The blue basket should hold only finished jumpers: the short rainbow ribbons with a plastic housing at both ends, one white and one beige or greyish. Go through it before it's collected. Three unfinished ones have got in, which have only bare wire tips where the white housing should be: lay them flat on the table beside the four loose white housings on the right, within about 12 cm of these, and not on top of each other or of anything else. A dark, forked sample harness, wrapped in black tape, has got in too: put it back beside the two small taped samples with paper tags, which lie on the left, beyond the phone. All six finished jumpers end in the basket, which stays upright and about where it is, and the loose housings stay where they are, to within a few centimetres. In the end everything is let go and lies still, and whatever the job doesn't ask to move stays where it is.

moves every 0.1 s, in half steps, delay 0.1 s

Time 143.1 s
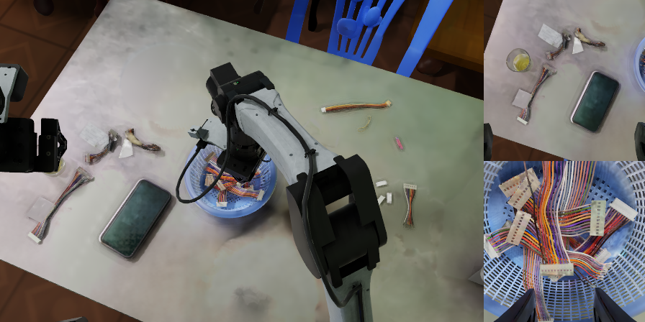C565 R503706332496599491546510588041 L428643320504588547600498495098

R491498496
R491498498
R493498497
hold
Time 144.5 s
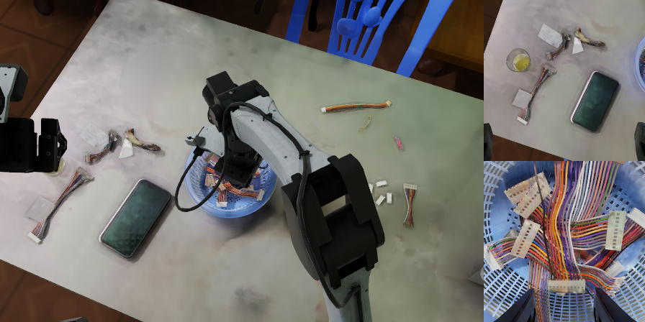C565 R502710331496599491544510589041 L428643320504588547600498495098

R500516498
R500518498
R502518498
R501516496
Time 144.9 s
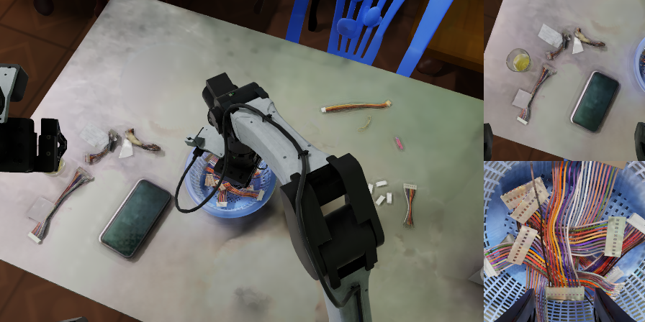C565 R501711332495600492544510589041 L428643320504588547600498495098

R503512495
R501510496
R501510496
R501510496
R502508498
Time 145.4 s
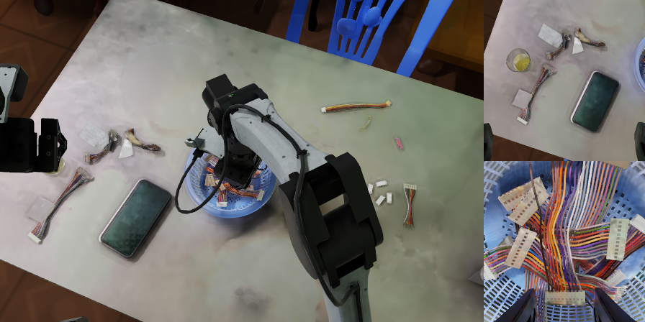C565 R501712331495600491544510589041 L428643320504588547600498495098

R502504498
hold
hold
hold
